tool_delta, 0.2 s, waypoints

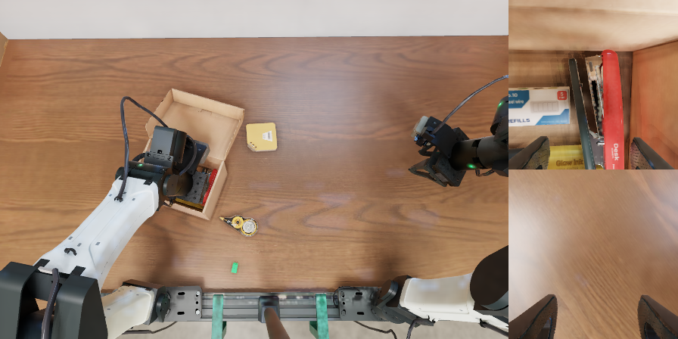R 363 640 234, -35 91 22, 57 2 82, 49. L -143 718 206, 20 95 24, 94 -12 -32, 51. Camera 785, 0 95 32, 100 0 0

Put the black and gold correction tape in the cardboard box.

R500500500500500500501 L523507452495501529506
